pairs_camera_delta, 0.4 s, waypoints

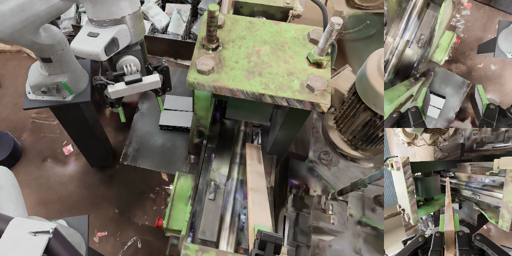R 105 165 482, 22 -31 93, -14 93 34, 13. L -104 -32 666, 11 74 66, -95 27 -15, 74. Camera 974, 0 -49 -87

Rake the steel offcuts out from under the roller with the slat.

R: position x=+28 y=-6 z=+65 rotation rx=-1.8 ry=-3.2 rz=-1.0 grip=-13 | L: position x=+0 y=+0 z=+0 rotation rx=-0.1 ry=+0.0 rz=-0.1 grip=+1
